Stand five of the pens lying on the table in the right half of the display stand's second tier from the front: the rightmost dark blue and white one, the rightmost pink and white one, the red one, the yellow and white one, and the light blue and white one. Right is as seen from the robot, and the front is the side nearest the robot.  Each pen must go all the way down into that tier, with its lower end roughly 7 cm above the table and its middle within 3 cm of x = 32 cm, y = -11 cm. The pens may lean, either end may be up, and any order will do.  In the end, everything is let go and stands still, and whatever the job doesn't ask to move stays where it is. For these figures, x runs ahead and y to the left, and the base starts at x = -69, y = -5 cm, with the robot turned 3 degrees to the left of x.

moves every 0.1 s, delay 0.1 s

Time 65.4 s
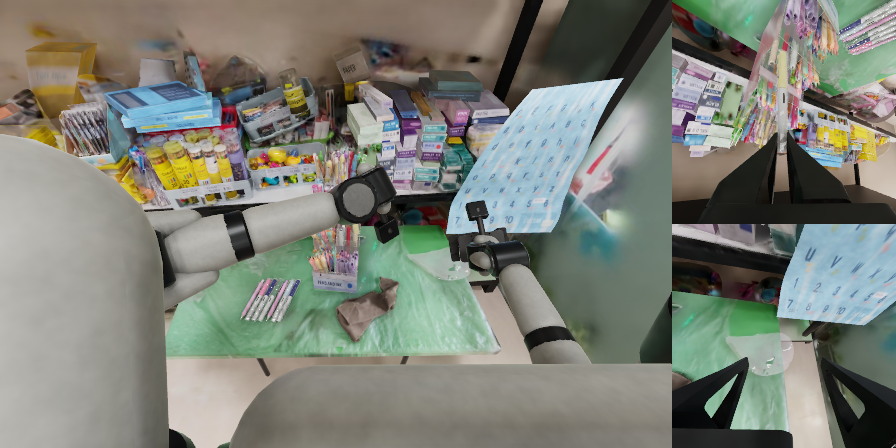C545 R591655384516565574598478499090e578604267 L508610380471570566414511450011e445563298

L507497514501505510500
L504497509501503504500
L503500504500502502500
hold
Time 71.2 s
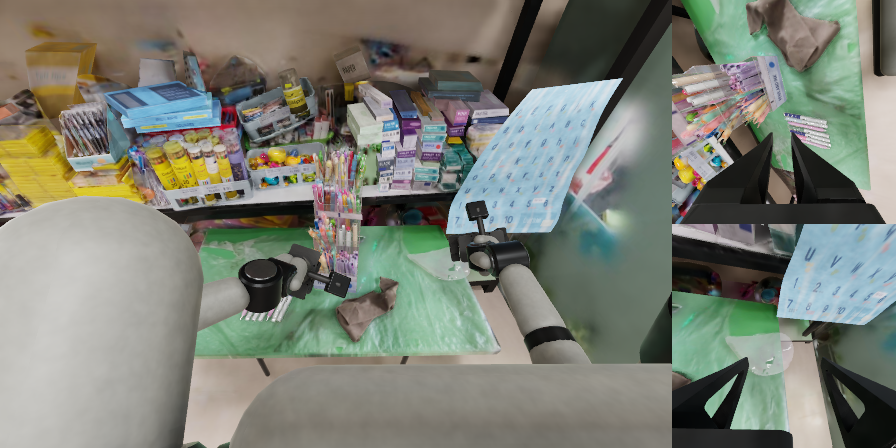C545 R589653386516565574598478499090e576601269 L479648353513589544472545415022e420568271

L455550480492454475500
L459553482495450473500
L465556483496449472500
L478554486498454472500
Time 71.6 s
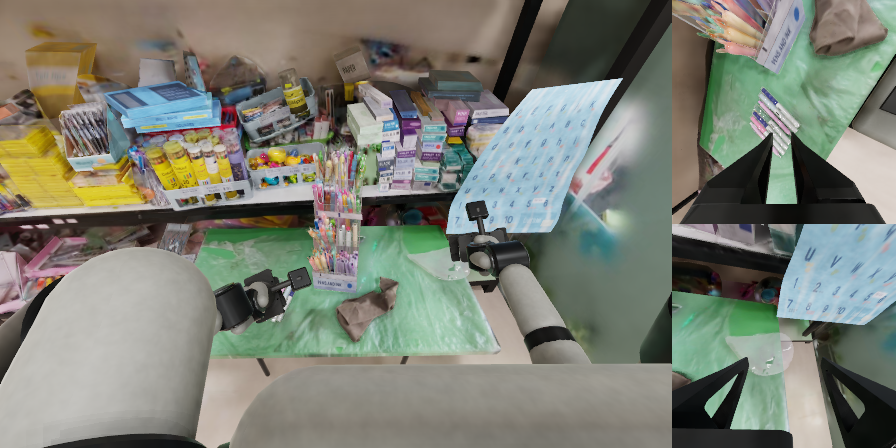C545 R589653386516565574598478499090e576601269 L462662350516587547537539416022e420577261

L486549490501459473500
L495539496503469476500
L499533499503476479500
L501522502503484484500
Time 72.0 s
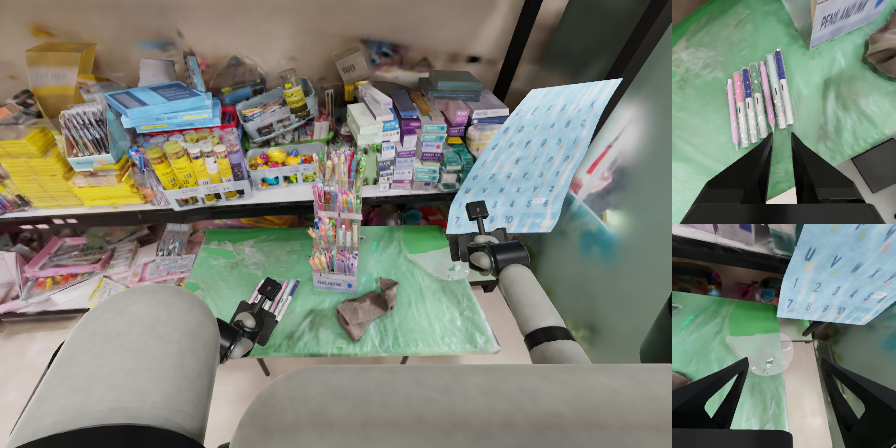C545 R589653386516565574598478499090e576601269 L453683347517580557589513456022e434595249

L501515504503489488500
L502507503502494492500
L502504502500497495500
L501500502
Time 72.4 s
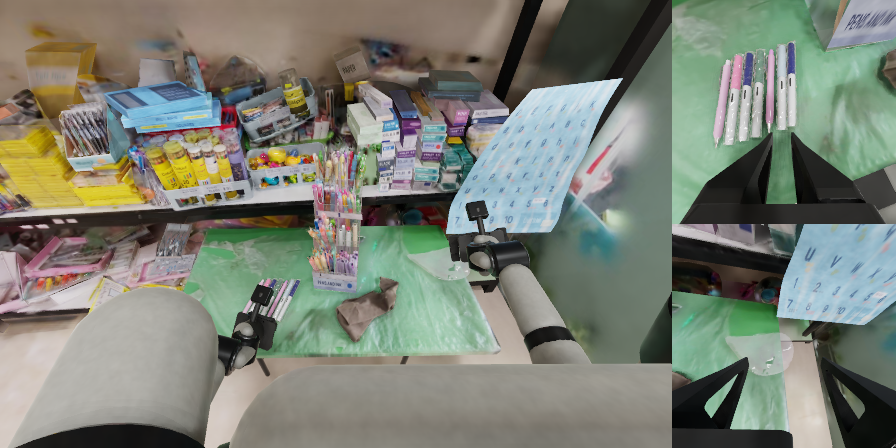C545 R589653386516565574598478499090e576601269 L452689348518577562595502469022e440600248

L501499502
hold
L500498502
L500499502
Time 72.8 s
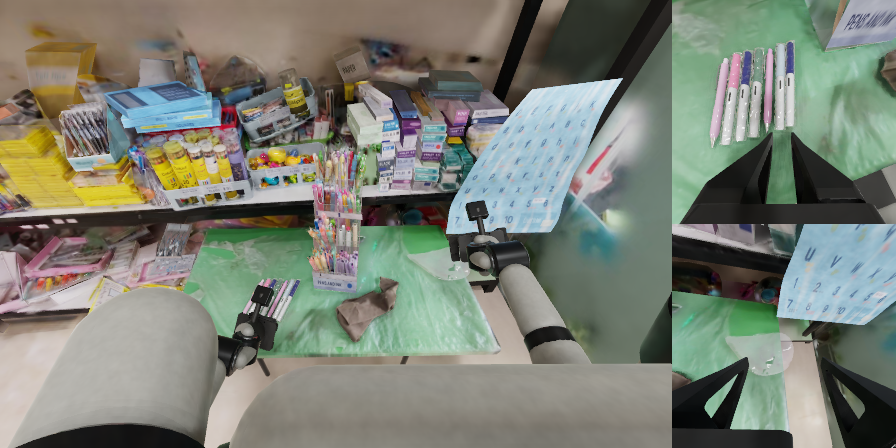C545 R589653386516565574598478499090e576601269 L453689348519577561595501469022e441600248

hold
hold
hold
hold
hold
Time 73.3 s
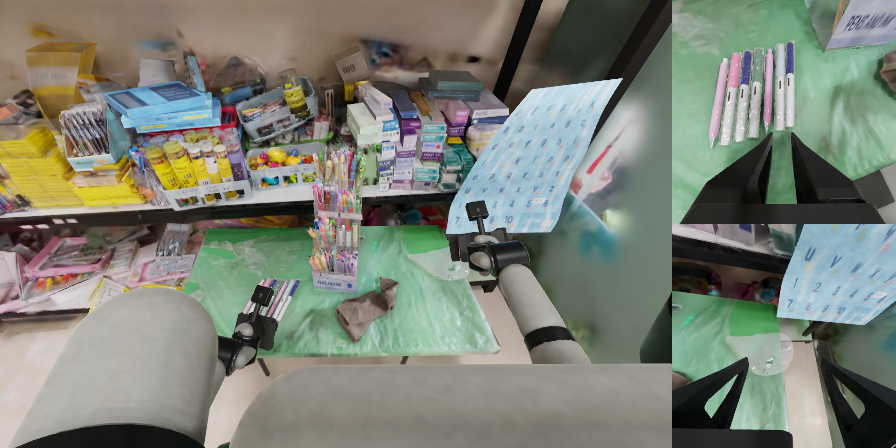C545 R589653386516565574598478499090e576601269 L453689348519576561595500470022e441600248

hold
L499499500501500500495
L498500500501499500495
L498503499500499500493
L500506499
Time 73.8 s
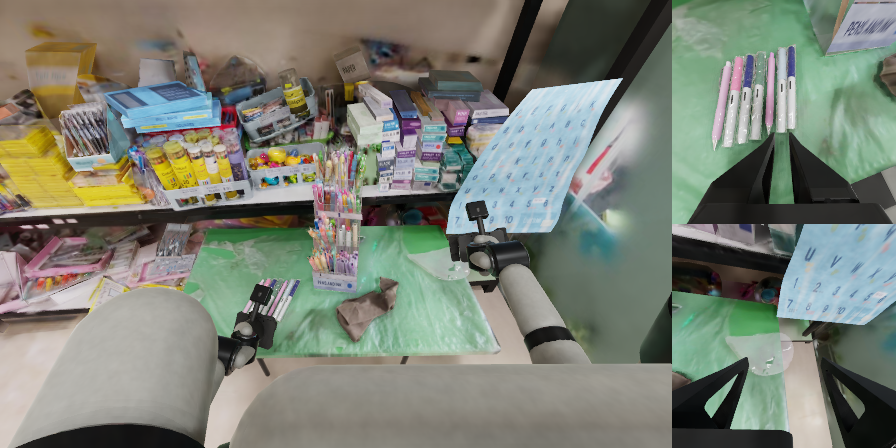C545 R589653386516565574598478499090e576601269 L452689349519576563595500470016e441600248

L501507499
L502504501
L502502502
L502502502
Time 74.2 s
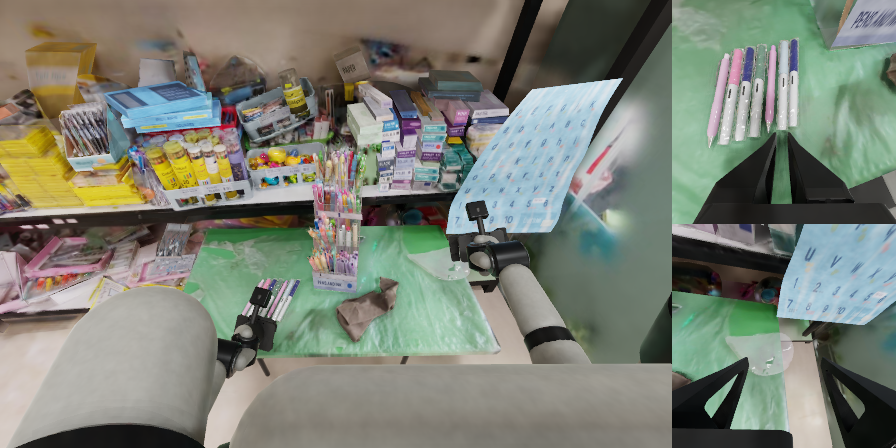C545 R589653386516565574598478499090e576601269 L452691348519576562596500471013e442601249

L502502501
hold
hold
hold
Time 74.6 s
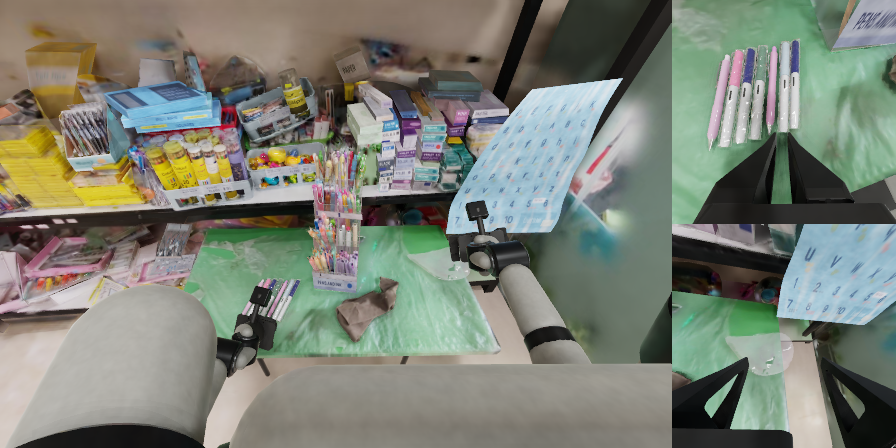C545 R589653386516565574598478499090e576601269 L452691349519576563596500472013e443601249

hold
hold
hold
L502501499500501500500
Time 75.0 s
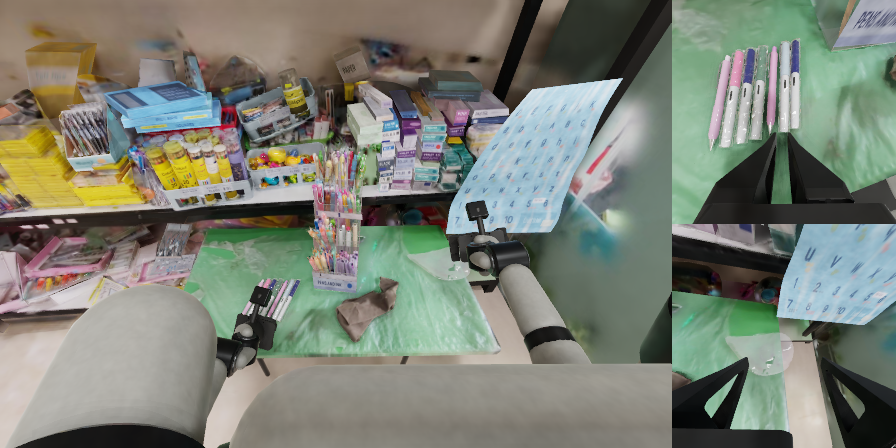C545 R589653386516565574598478499090e576601269 L452691349519576563596500471013e443601250

L503502499499502500500
L502502500
L501501502
L501501504
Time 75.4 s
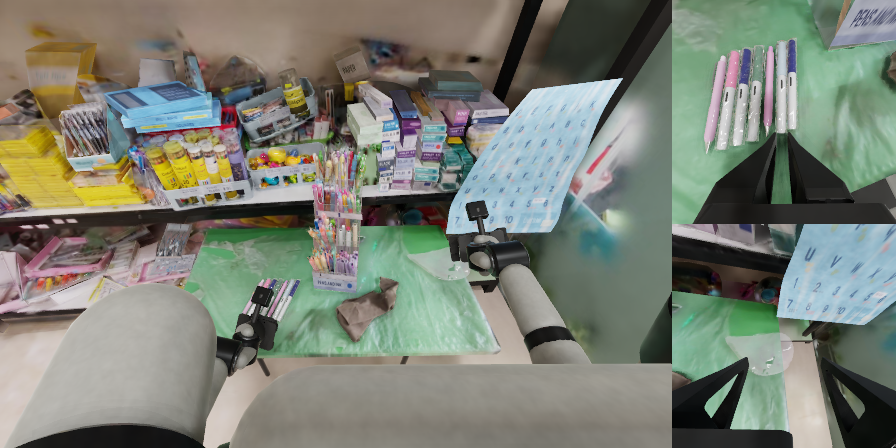C545 R589653386516565574598478499090e576601269 L453691349520576562595500470013e443601250

L502501505
L503500506
L503500506
L503502505500501500500
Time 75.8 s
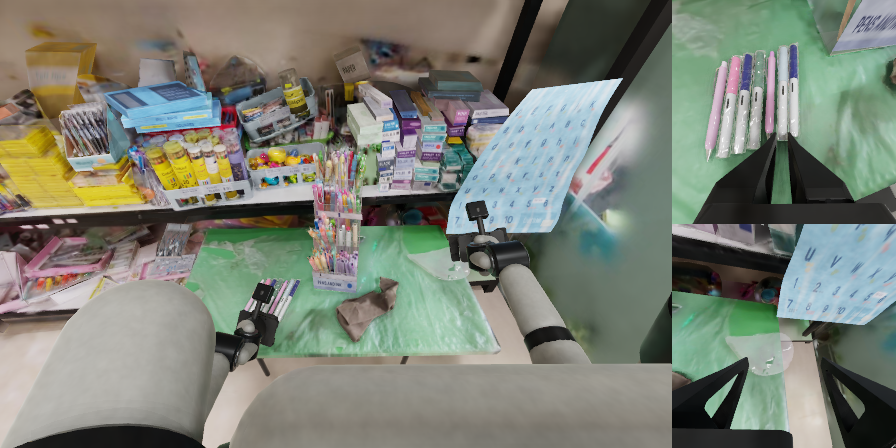C545 R589653386516565574598478499090e576601269 L453691352520576562595500470013e443601252

L502503504
L502502503
L502500503
L502500502
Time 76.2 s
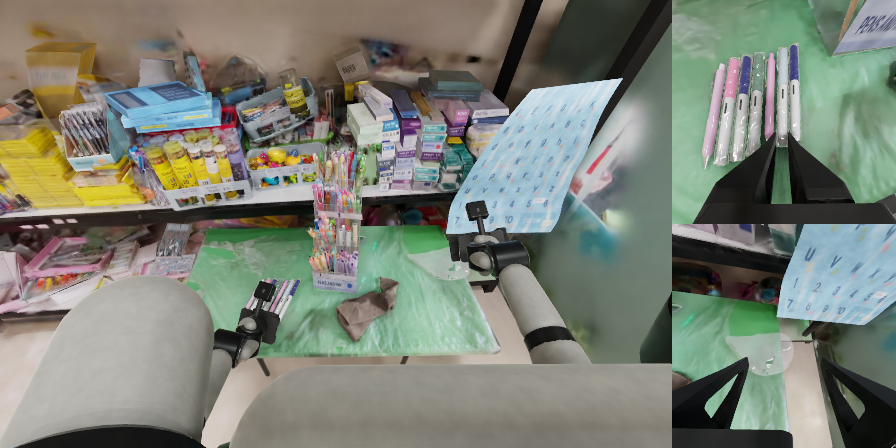C545 R589653386516565574598478499090e576601269 L453692353520576562595500469013e444601254

hold
hold
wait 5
L500500500500501500495
L500500500500501500495
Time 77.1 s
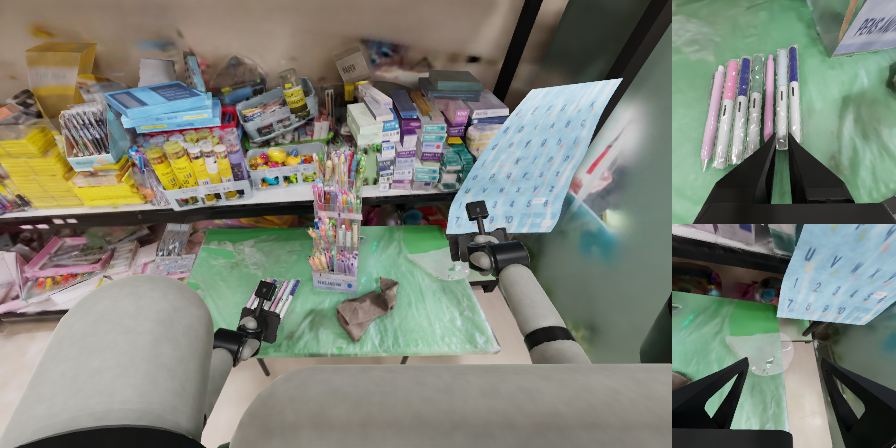C545 R589653386516565574598478499090e576601269 L454692353520576562595500469013e444601255

L499500500500500500495
L498500500500500501495
L498500500500500501495
L498496498501500500506
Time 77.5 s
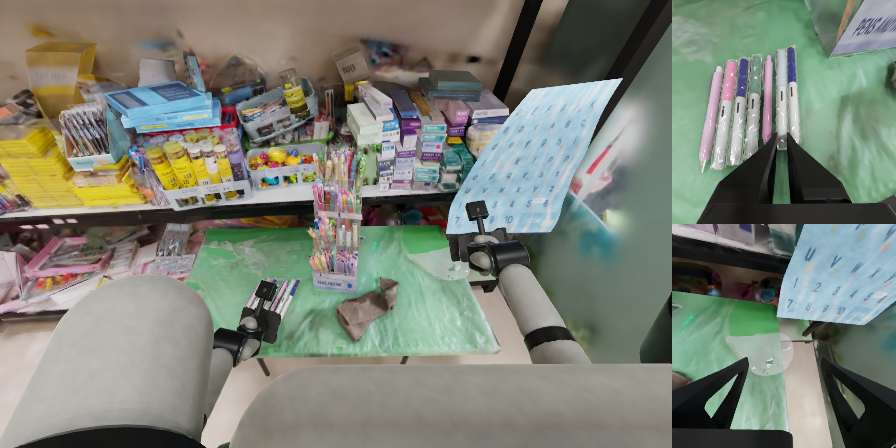C545 R589653386516565574598478499090e576601269 L454692353521576562595500468011e444601254

L497492497502499499500
L494485491503499499500
L491482482503499499500
L482482478501501504500
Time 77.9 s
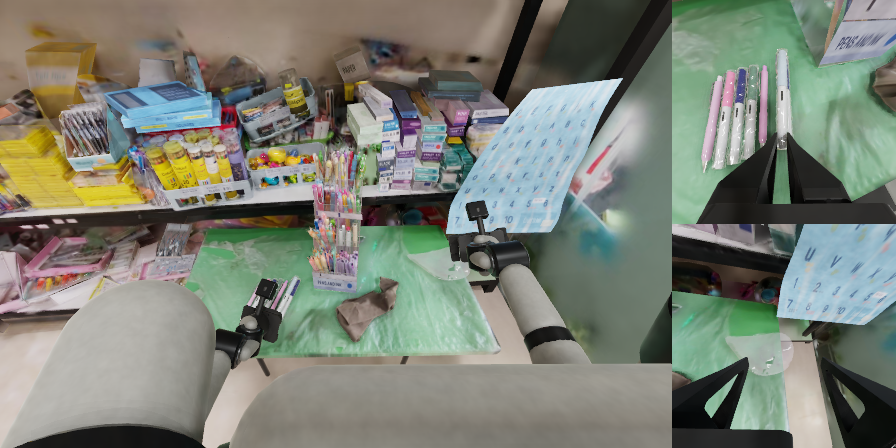C545 R589653386516565574598478499090e576601269 L456687352524573564594499466011e442600251

L479484478499503509500
L483473479497512516500
L486462480496520521500
L495455486497531527500
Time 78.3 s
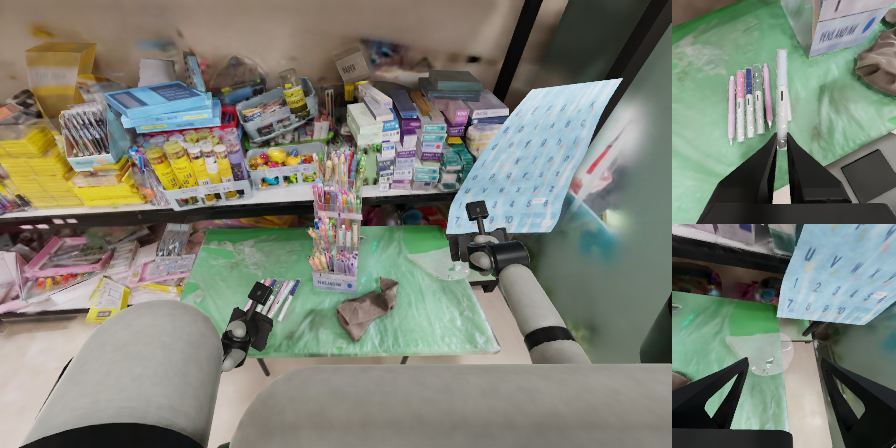C545 R589653386516565574598478499090e576601269 L452678344522577560588511455011e432593243

L504453492497539529500
L517451499498545528500
L518445508501546529500
L524441517504545528500
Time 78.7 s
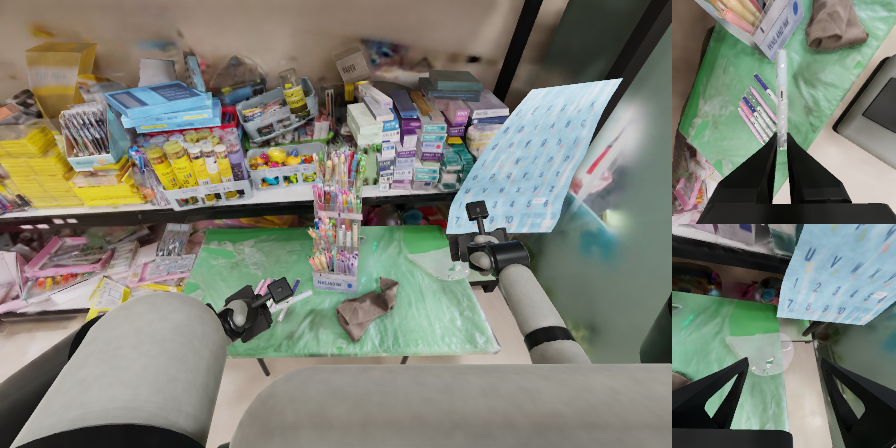C545 R589653386516565574598478499090e576601269 L456662341522585548550532420011e417577248

L530440522506544526500
L536441528508539524500
L541442531510535523500
L548445534510528521500e513498534
